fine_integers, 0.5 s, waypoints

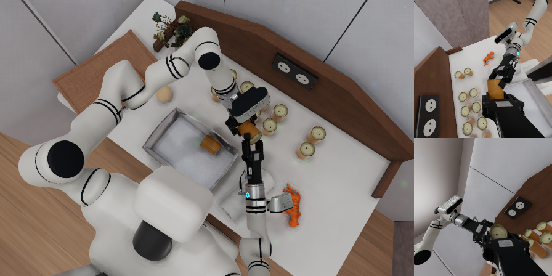R 356 -19 224, 76 61 21, 53 -40 -75, 51. L 372 18 222, 1 -42 -91, -94 31 -16, 48. Camera 76 -66 1118, 22 17 -96, 59 -81 -1
35634,-1860,22449,-14827,1475,-13221,5147,37198,1824,22153,16349,-23396,5289,4784

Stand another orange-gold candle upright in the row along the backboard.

35821,-2005,22201,-14794,1554,-13160,3699,37014,1737,22179,16294,-23296,5275,6200
